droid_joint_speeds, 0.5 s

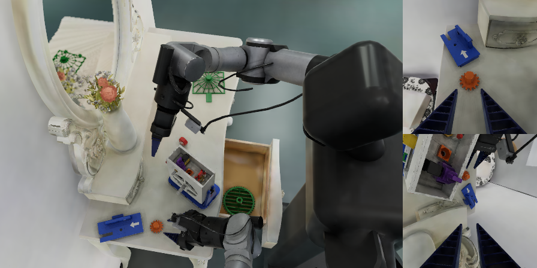R joints -57 -43 19 -92 -77 85 135, 475 -73 258, 15 56 -81, -2 82 57, 26. L joints -57 39 -100 -105 -19 78 -27, 426 89 42, 87 -10 -49, -10 -99 1, 40. Camera 280 334 1124, 7 -49 -87, -99 -14 0

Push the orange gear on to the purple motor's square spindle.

[0.00, 0.00, 0.00, 0.00, 0.00, 0.00, 0.00, 0.75, -0.01, -0.05, 0.02, 0.17, 0.02, -0.12, -0.02, 0.61]
